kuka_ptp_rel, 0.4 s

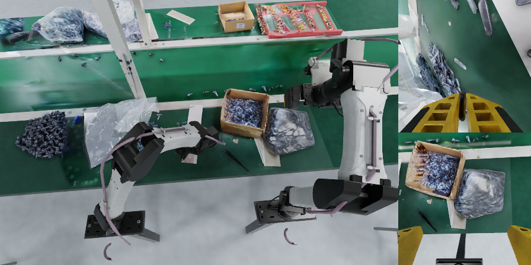R joints -13 78 97 -84 -6 -10, 274 -356 309, 43 2 -90, -2 -100 -3, 94. L joints -54 127 85 -64 -47 -13, 304 98 41, 49 58 -65, -52 -40 -75, 6. Camera -122 -8 871, 49 -1 -87, -7 -100 -3

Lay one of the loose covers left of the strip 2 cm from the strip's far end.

L: PTP_REL {A1 -0.62, A2 0.46, A3 1.27, A4 -2.10, A5 1.73, A6 34.54}
L: GRIP(0.0)
